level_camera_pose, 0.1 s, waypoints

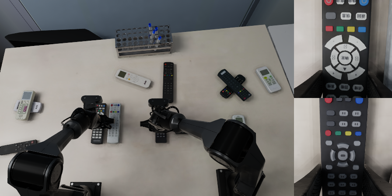R 26 871 248, 0 99 17, 100 0 -1, 46. L -241 867 261, 0 99 17, 100 0 -2, 46. Camera 886, -3 92 40, 100 4 0
R507718312500599517600500499046 L440717315500599517600500498046

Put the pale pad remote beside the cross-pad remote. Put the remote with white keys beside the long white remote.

R506717312501599517600499499059 L440717316500599517600500499058
